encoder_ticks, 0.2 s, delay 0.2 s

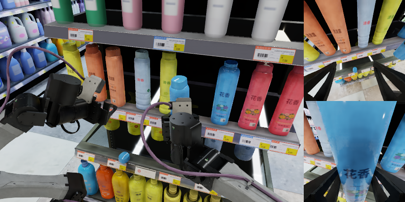R joints 61 40 40 -7 47 0, 228 -72 349, 97 24 -8, 24 -97 8, 56. L joints -46 33 66 -59 -32 -10, 179 172 375, 91 -19 -37, -23 -97 -6, 84. Camera -325 -160 765, 80 26 -55, 31 -95 0
2743,2499,2507,1964,2586,2053,56,1525,2422,2802,1379,1687,1933,84

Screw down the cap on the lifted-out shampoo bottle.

2870,2454,2361,2180,2658,2054,16,1200,2559,2902,1132,1414,1609,85
